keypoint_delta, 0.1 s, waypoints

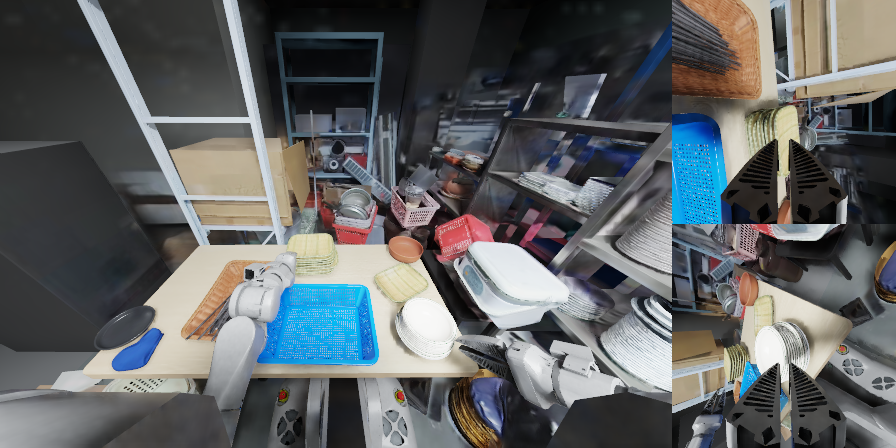R 337 535 240, -38 67 64, 33 75 -58, 15. L -160 501 528, 1 47 88, 8 -88 47, 18. Base. Camera 683, 0 55 84, 100 0 0

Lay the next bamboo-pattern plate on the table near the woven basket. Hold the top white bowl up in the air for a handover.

R500500500498495503500502498 L517513517513520491519510491 B500500500
